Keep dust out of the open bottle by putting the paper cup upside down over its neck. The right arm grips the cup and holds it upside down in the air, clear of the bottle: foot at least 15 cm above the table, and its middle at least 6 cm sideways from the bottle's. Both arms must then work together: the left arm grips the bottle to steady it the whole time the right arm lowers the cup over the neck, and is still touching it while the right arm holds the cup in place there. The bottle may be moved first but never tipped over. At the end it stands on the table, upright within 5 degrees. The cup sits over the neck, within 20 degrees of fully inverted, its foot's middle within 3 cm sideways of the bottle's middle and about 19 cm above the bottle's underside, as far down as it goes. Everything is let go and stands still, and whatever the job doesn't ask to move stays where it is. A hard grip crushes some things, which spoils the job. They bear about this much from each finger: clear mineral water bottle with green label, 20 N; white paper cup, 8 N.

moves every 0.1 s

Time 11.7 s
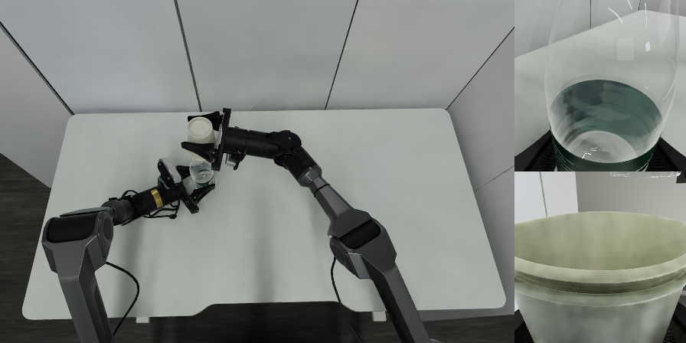C564 R459662350401490513487499401059 L466715349582528551553498415061

R487530490500496494500
R493540496500498496500
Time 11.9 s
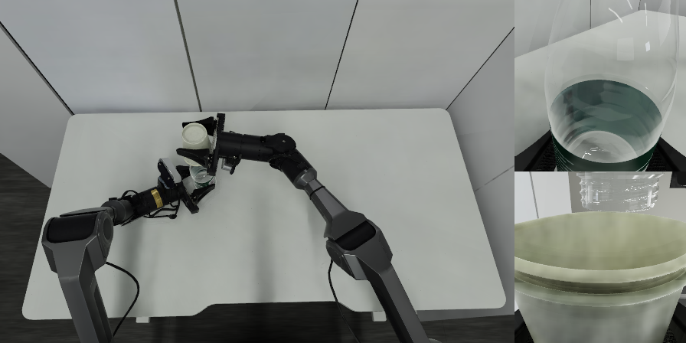C564 R456666349401492511489499401059 L466715349582528551553498415061

R497542498500499497500
R499538498
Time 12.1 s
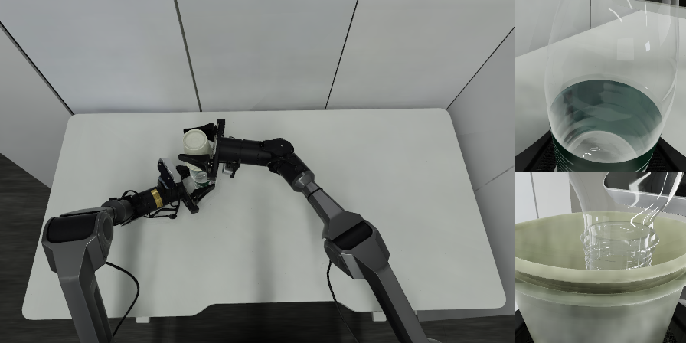C564 R456671349401494511489500401059 L466715349582528551553498415061

R500534498
R500529497
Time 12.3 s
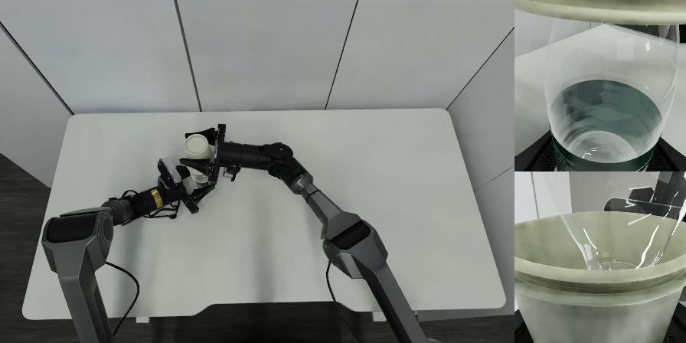C564 R456678349401494511489500401059 L466715349582528551553498415061

R500526497
R500522497
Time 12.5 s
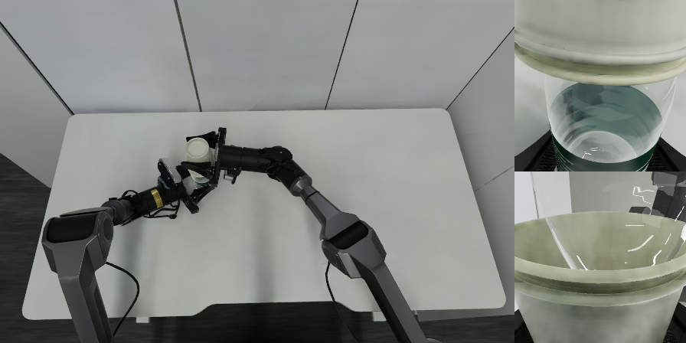C564 R456681349401494511489500401059 L466715349582528551553498415061

R500519497
R500515498
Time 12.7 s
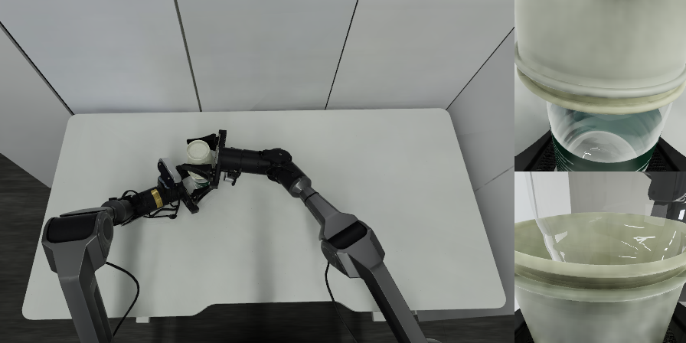C564 R456684348401494511489500401059 L466715349582528551553498415061

R500513498
R500509498
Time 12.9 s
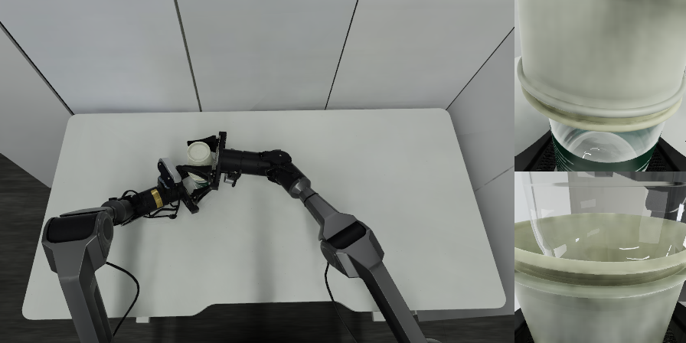C564 R456685348401494511489499401059 L466715349582528551553498415061

R501506498
R501506498
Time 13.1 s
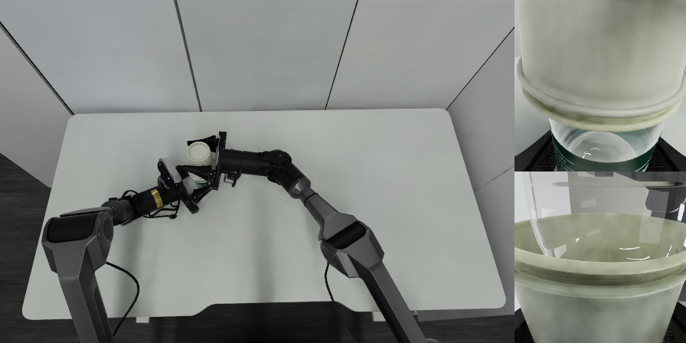C564 R456685348401494511489500401059 L466715349582528551553498415061

R500506498
R500506498
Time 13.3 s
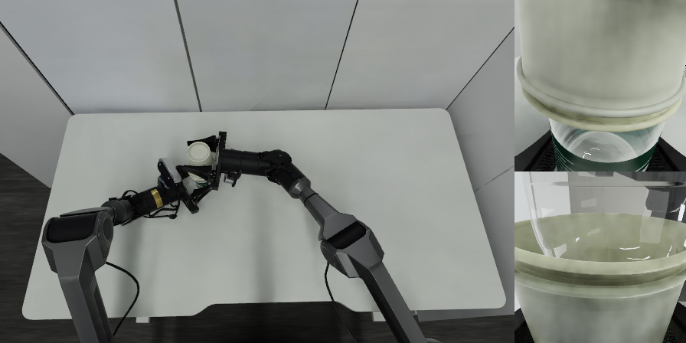C564 R456685348401494511489500401059 L466715349582528551553498415061

R501506498
R500506498
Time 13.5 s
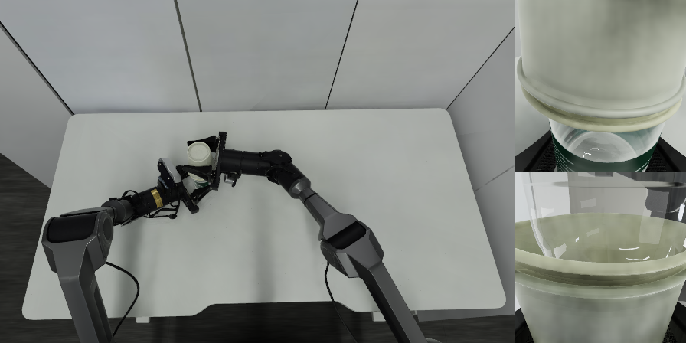C564 R456685348401494510490500401059 L466715349582528551553498415061

R500505499
R500505499
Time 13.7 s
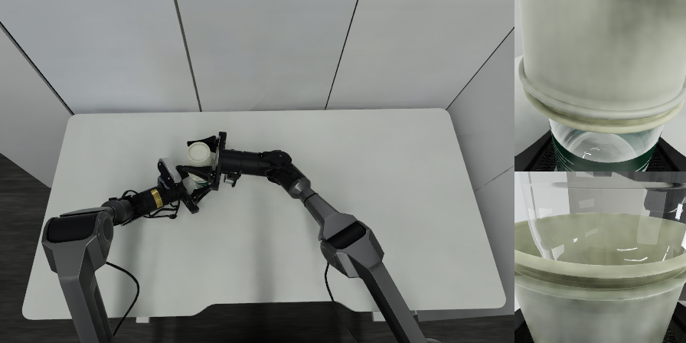C564 R456685348401493510490500401059 L466715349582528551553498415061

R500505500
R500504500
R500504500
R500503500
R500503500
R500503500
R500503500
R500503500
R500502500
R500502500
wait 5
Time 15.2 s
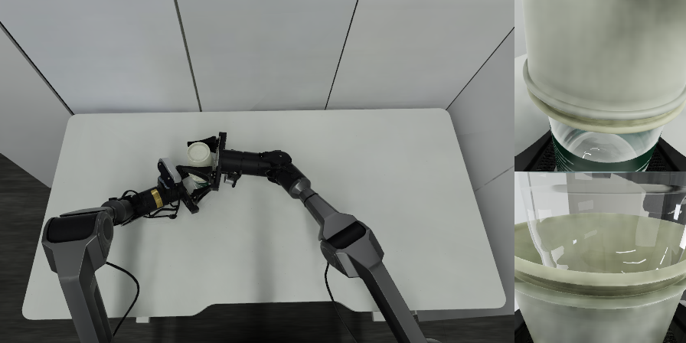C564 R456685348401493510490500400059 L466715349582528551553498415061

R501501500500500500520
R501501500500500499520
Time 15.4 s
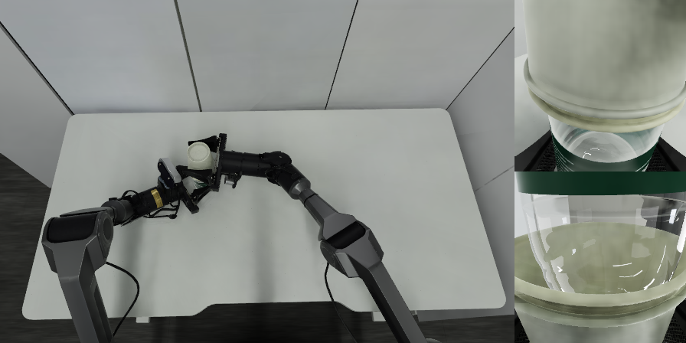C564 R456688348401495510490499400074 L466715349582528551553498415061

R501498500501500500510 L500500500500500500535
R501489501 L500500500500500500535
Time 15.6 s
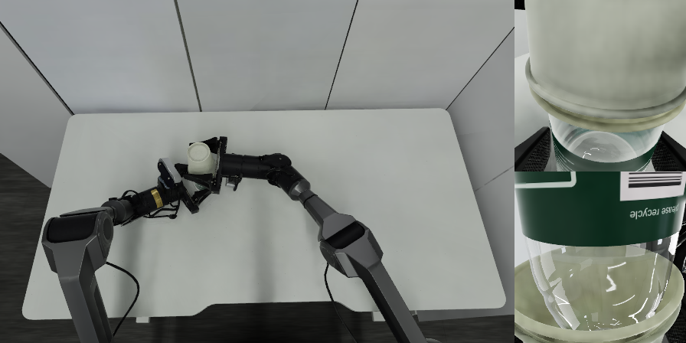C564 R456690347401496510491498400079 L466715349582528551553498415074

R504484501502500502506 L499500500500500500520
R507484501501499501506
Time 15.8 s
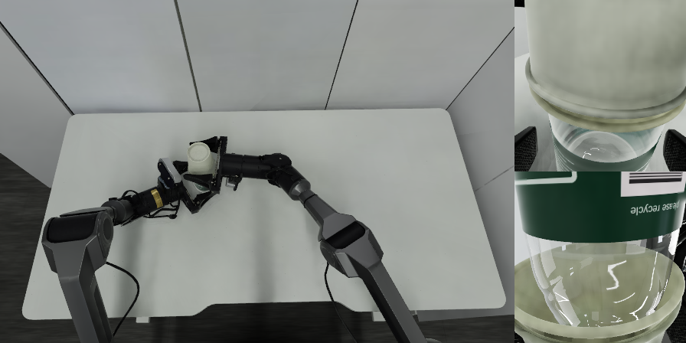C564 R456689347401496510490498400083 L466715349582528551553498415094

R517482500500497500513 L498499498
R526481498499496500510 L496498497
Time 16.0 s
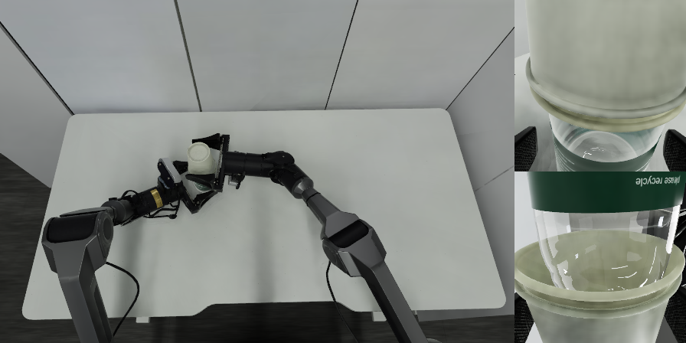C564 R459688348400497509492498400092 L465715349581528551554498416094

R536480496498495499505 L489495493
R542479495498495499500 L483492488500500501500
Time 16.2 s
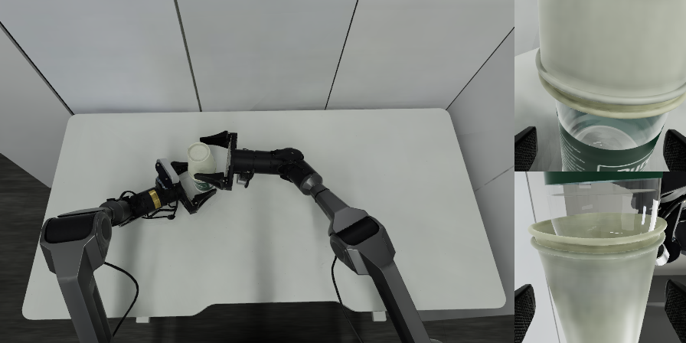C564 R463686347400498507493496400094 L464715349581528551554497416094

R544478494498498496500 L477487483500500502500
R544478494497500494500 L474483480500500503500
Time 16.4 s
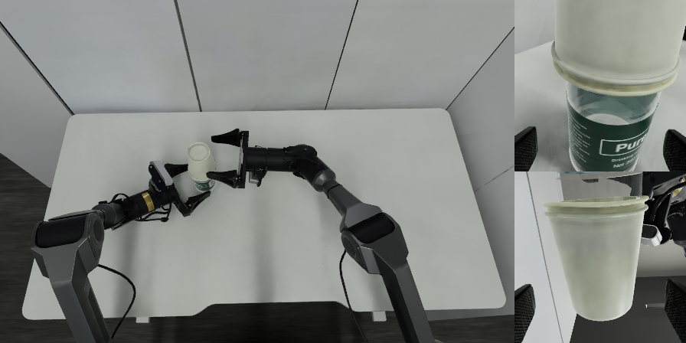C564 R473683347400501506494493400094 L459714346580530552555497417094

R533482494499501495500 L473481478500500503500
R523485495500501497500 L473481478499500503500
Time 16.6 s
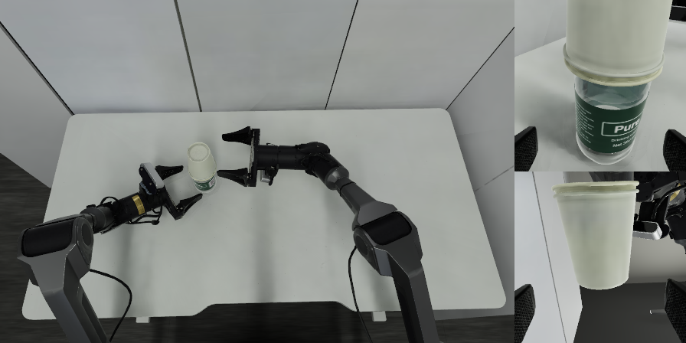C564 R477681347400504507493492401094 L455712344579531553556498417094

R511490496 L480485482
R504493496 L486489486
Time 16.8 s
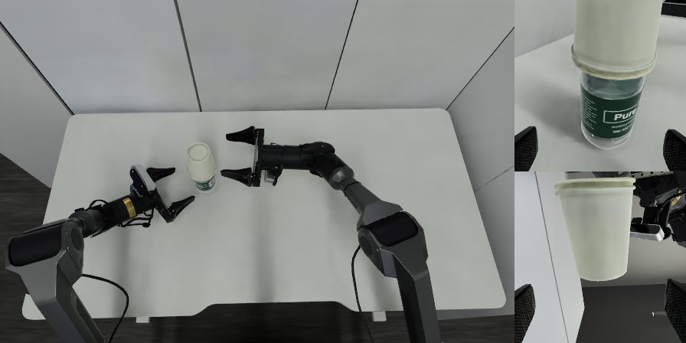C564 R480680346400505508492491401094 L450709341578533553557499418094

R502494497 L494493491
R501494497 L499495493
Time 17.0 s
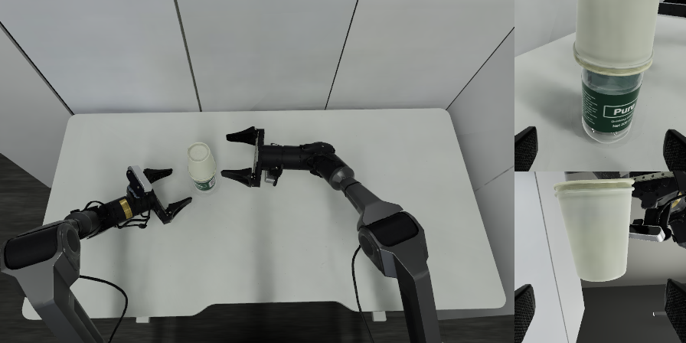C564 R480680346400505508492491401094 L449708340578533553556499417094

R501493497 L501495495
R501493498 L502495496
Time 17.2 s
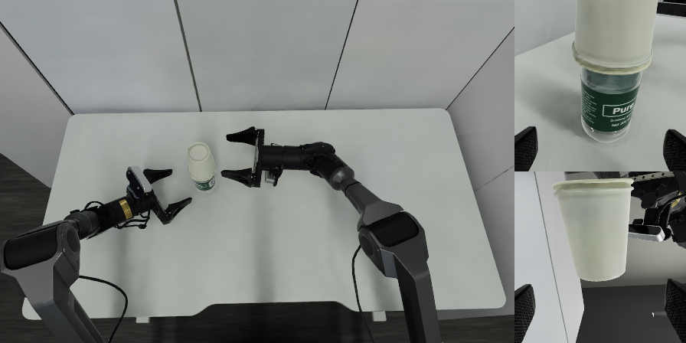C564 R480679346400505508492491401094 L449708340578533553556499417094

R501494498 L502495496
R501496499 L502495497
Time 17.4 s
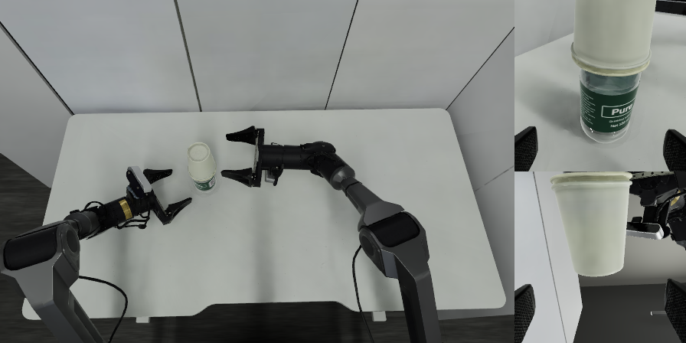C564 R480678345400505507492492401094 L449708339578533553556499417094

L501496497
L501498498
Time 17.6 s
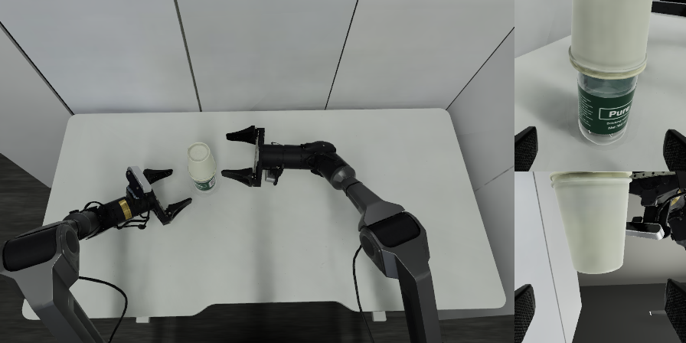C564 R480678345400505507492492401094 L449707339579533552556498417094

hold
hold
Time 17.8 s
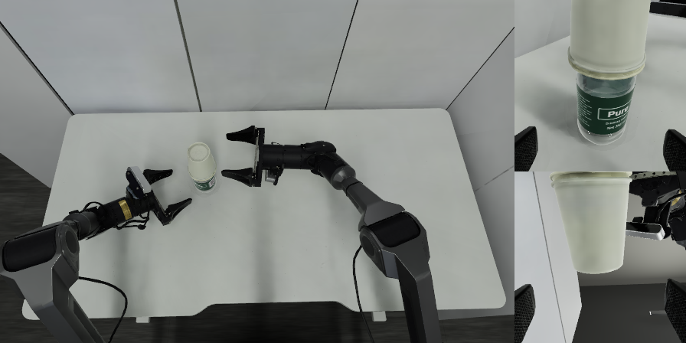C564 R480678345400505507492492401094 L449707339579533552556498417094

hold
hold
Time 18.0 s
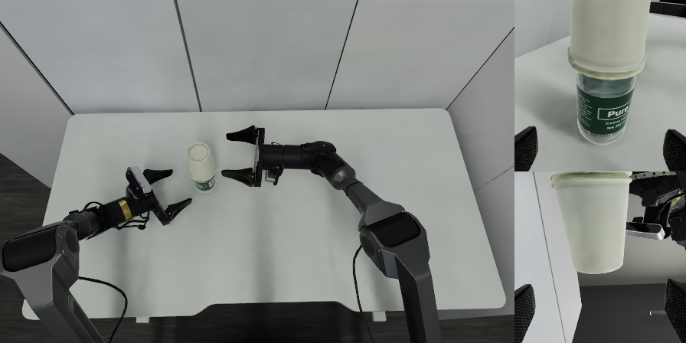C564 R480678345400505507492492401094 L449707339579533552556498417094

hold
hold
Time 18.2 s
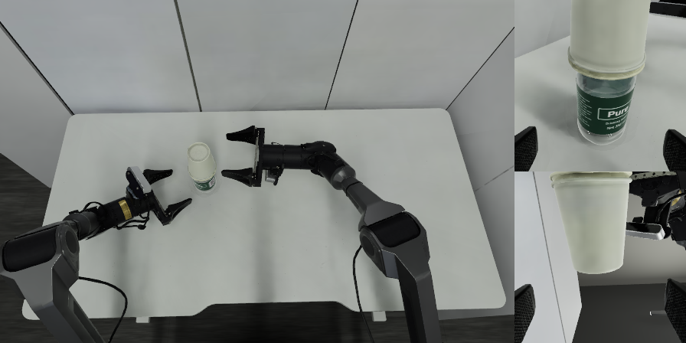C564 R480678345400505507492492401094 L449707339579533552556498417094

hold
hold
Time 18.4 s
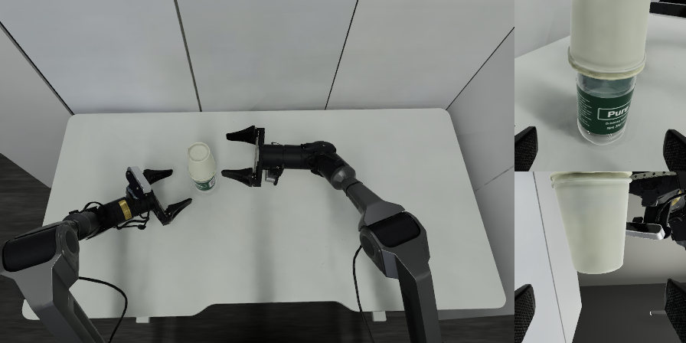C564 R480678345400505507492492401094 L449707339579533552556498417094

hold
hold
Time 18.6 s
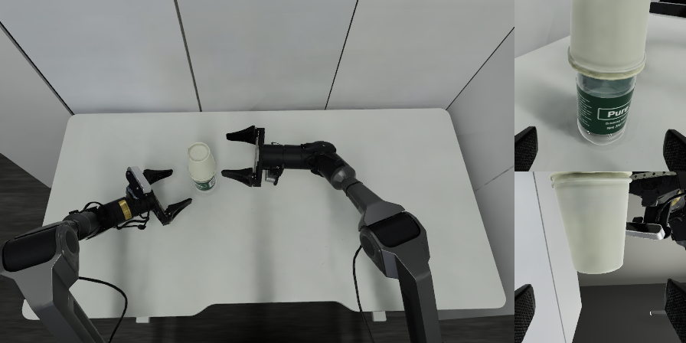C564 R480678345400505507492492401094 L449707339579533552556498417094

hold
hold
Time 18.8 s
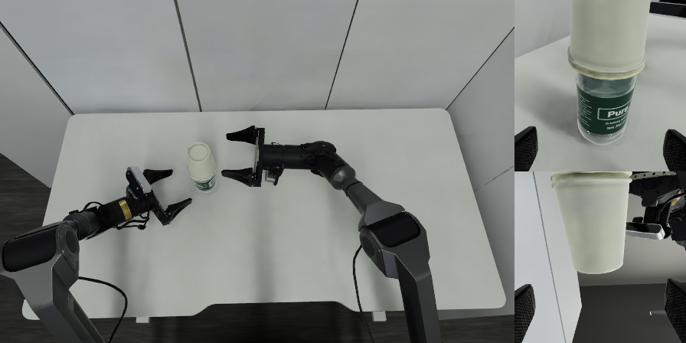C564 R480678345400505507492492401094 L449707339579533552556498417094

done
